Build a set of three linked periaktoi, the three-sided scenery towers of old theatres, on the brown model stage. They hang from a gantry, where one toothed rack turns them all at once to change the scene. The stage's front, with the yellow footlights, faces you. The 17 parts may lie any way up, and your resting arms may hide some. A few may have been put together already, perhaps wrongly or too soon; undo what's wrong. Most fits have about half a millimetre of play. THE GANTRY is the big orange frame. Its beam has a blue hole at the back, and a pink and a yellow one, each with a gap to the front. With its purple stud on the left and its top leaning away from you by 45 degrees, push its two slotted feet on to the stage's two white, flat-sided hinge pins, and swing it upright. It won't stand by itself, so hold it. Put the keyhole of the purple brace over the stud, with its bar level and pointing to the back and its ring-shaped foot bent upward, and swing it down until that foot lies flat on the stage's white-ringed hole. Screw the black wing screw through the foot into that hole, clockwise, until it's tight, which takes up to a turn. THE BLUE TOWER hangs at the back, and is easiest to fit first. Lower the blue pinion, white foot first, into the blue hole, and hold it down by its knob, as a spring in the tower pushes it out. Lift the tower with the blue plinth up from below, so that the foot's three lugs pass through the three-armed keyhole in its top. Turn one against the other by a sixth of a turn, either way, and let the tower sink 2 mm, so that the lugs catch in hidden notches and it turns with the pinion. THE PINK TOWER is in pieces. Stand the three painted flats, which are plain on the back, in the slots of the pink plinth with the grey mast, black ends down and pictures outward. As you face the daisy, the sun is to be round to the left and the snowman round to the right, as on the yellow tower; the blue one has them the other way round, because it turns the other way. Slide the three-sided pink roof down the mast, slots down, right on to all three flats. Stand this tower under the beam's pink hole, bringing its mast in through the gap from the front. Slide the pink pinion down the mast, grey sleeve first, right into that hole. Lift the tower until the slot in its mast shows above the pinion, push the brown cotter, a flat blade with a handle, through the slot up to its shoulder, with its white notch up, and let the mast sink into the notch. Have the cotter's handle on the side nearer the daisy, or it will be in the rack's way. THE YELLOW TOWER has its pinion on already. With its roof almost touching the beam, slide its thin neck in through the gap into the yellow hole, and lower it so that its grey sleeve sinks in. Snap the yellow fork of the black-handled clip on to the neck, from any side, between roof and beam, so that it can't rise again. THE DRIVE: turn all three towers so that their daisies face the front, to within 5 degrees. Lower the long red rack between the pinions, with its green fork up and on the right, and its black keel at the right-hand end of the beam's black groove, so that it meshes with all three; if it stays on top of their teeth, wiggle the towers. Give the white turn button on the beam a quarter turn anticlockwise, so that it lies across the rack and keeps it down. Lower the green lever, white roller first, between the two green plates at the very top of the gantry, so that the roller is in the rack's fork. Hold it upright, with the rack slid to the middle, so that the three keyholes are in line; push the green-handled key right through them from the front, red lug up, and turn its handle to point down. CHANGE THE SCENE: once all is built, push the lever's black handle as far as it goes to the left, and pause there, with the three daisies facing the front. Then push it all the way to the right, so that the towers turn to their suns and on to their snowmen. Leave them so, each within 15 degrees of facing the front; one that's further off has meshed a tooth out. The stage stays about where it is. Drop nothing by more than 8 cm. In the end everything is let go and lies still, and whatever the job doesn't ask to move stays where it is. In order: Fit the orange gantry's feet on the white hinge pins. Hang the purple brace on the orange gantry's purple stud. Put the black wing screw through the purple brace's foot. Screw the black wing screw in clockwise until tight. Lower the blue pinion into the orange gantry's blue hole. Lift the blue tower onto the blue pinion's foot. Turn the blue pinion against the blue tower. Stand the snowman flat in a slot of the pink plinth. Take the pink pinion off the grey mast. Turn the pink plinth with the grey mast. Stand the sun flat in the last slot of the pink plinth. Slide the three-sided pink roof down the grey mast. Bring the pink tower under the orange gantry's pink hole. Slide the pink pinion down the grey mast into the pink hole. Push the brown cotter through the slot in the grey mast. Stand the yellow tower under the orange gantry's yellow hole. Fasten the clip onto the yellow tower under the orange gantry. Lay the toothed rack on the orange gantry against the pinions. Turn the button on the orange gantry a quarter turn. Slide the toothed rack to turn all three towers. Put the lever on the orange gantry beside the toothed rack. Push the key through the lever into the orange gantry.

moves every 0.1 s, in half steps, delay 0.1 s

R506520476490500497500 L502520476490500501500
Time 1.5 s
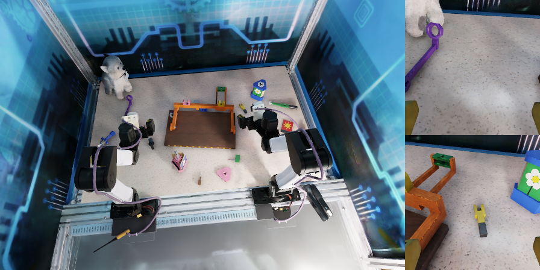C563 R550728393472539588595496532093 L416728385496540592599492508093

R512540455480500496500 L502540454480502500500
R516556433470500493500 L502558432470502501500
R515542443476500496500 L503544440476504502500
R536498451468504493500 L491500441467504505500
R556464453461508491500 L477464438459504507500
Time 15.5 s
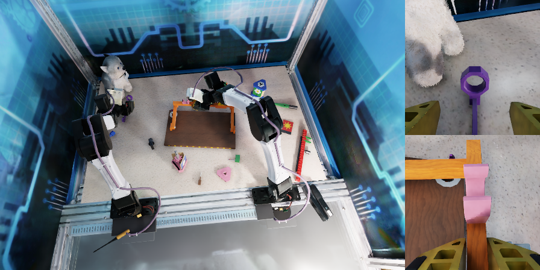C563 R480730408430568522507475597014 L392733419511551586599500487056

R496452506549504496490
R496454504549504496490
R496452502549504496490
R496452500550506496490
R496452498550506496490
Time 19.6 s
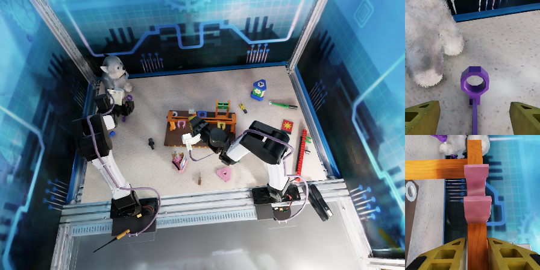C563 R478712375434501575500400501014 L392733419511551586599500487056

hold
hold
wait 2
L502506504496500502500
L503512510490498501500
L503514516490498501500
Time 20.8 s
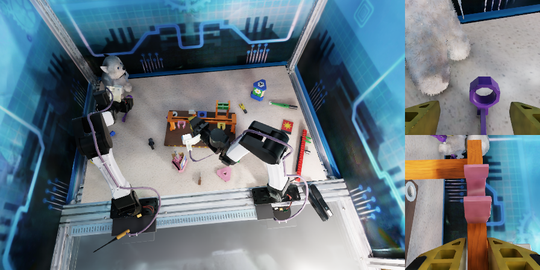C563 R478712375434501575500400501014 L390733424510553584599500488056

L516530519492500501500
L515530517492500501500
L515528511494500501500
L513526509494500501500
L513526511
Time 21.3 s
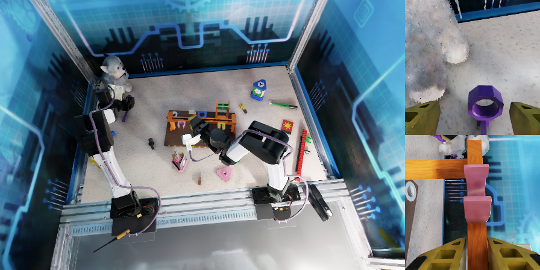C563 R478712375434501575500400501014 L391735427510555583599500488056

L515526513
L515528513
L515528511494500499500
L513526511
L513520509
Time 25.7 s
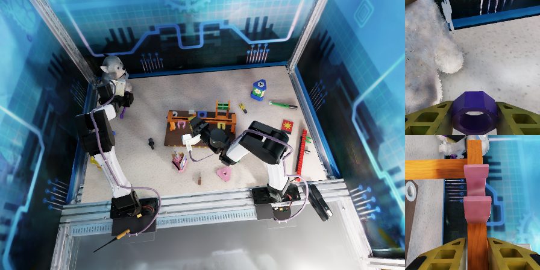C563 R478712375434501575500400501014 L393732429510557582599500487031

L500508500
L500510498
L500510498
L500510498
L507498493500492500490
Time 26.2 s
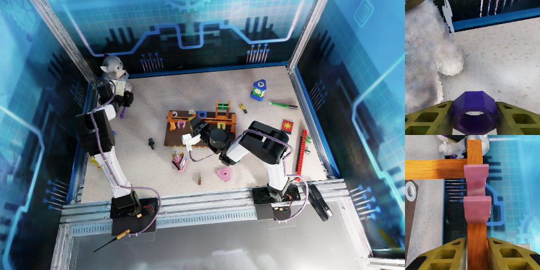C563 R478712375434501575500400501014 L393731430510556582599501487031

L513484487502484502490
L534472479502482502490
L558446483506480503490
L555424493512482503490
L554416499516482503490
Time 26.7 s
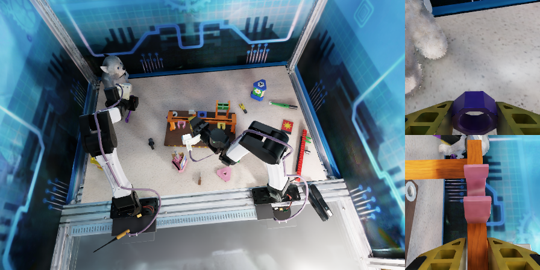C563 R478712375434501575500400501014 L401734425508559580599500490031

L549426494514480503490
L553436488512480501490
L563438487512482501490
L563434487514482499490
L559430487516480499490
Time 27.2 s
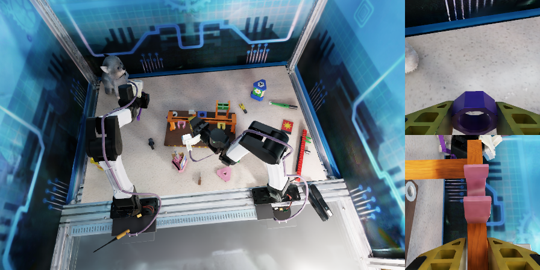C563 R478712375434501575500400501014 L417726423506555583600502491031

L533438491514480499490
L531440489514482499490
L537442485514484497490
L552440478514486497490
L546442484512488497490
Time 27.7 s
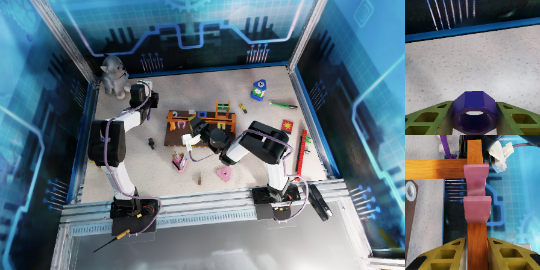C563 R478712375434501575500400501014 L430720420504552585600502494031

L539444485512490497490
L527452486512488497490
L525458486510490497490
L525460486510490497490
L519458490510492497490
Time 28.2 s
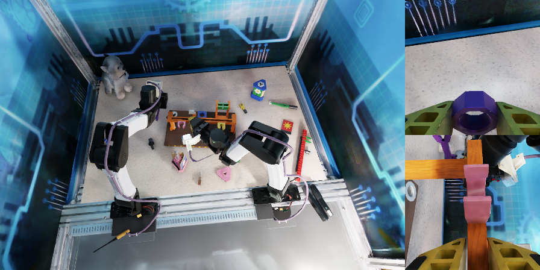C563 R478712375434501575500400500014 L441717417507550587600502491031

L511458493510490499490
L506460495510490499490
L506462497508490499490
L506462497508490497490
L504462496508490497490
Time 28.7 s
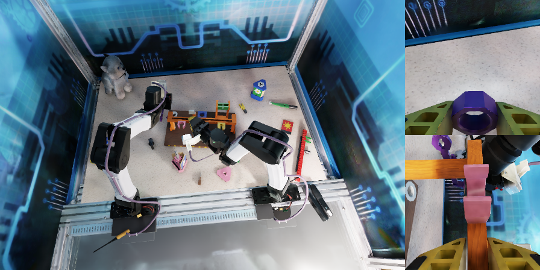C563 R478712375434501575500400500014 L446716416508549587599502490031

L506462497508490497490
L502462498508490497490
L498462500508490499490
L492462501508488499490
L490462501508488499490
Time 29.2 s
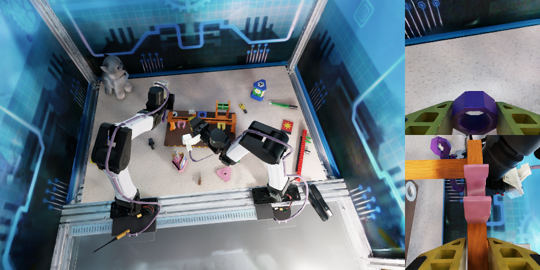C563 R478712375434501575500400500014 L449716415509549587599501489031

L490462501508490499490
L490462501508490497490
L492464501508492497490
L494476501506494499490
L498490502
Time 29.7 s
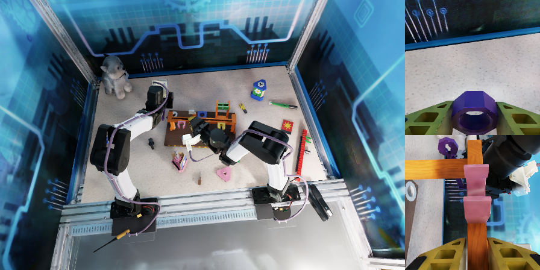C563 R478712375434501575500400500014 L448712415506546589600501493031

hold
hold
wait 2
L506502499496502500490
L510506495492502499490
L510506495492502499490
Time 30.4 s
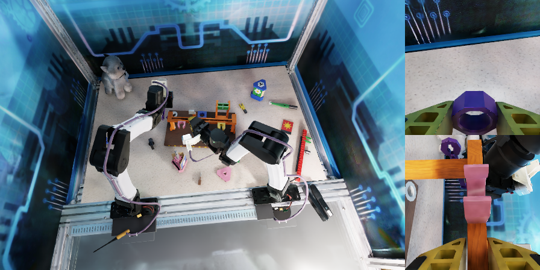C563 R478712375434501575500400500014 L448711415505545589600501494031

L512502497492502499490
L514500499492502499490
L512500501494502499490
L508502499494502499490
L504510498494502501490
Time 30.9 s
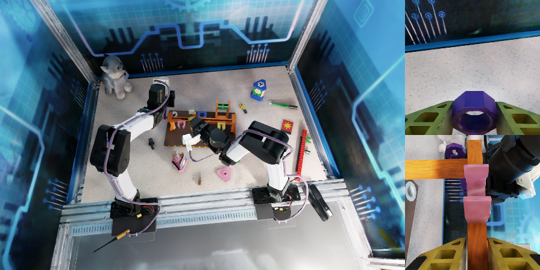C563 R478712375434501575500400500014 L450710415506546588600500493031

L500512498494502501490
L502510498494502501490
L502510498494502501490
L502508498
L502508500
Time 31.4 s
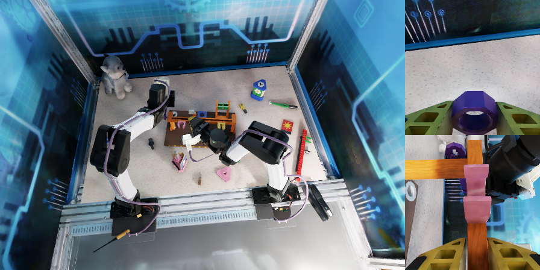C563 R478712375434501575500400500014 L450710415506548588600500493031

L502508500
L502506500
L502506500
L500506500
L500504500
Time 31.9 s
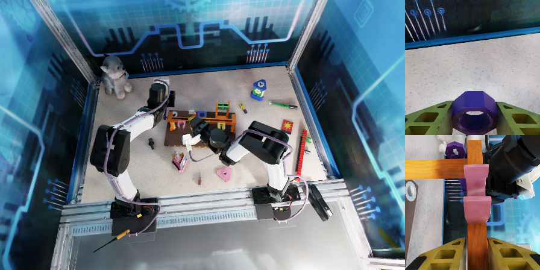C563 R478712375434501575500400500014 L450710415506549587600500493031

L500504500
L500504500
L500504500
L500504500
L500504500
L500504500
L498506502
L496508502498498498490
L498508502
L500508502
L500508500
L500508500
L500508500
L500508502
L500506502
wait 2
L500496500
L500496500
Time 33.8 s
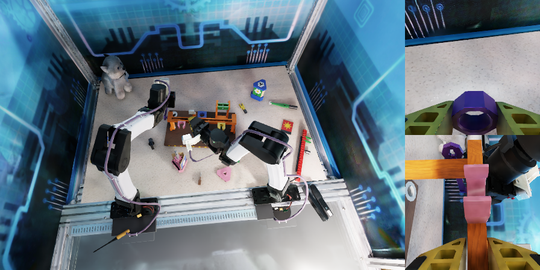C563 R478712375434501575500400500014 L450712415506549587600499493031

L498496500
L498496500
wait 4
L502498500
hold
L504498500
hold
L504498500
L504498500
L506498501
L508498501
L510498501
L512498501
L510502499
L506504499
L506504499
L506504499
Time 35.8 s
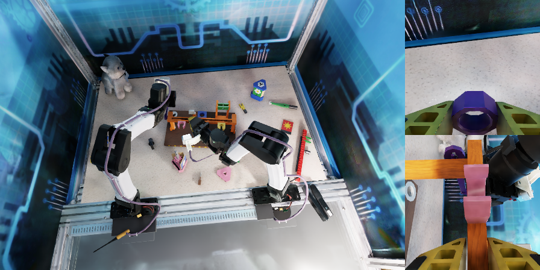C563 R478712375434500575500400500014 L451711415507549587600499493031

L504504498
L504504500
hold
hold
hold
L496502502
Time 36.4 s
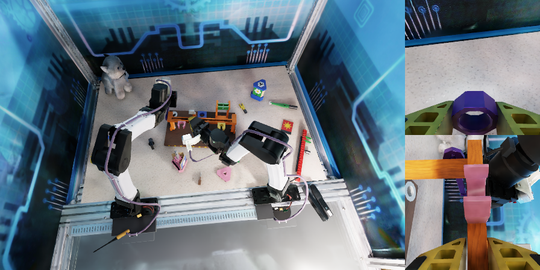C563 R478712375434500575500400500014 L453711415507549587600499493031

L496502502
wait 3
L504500500
L508498501
L514498499
L520498498
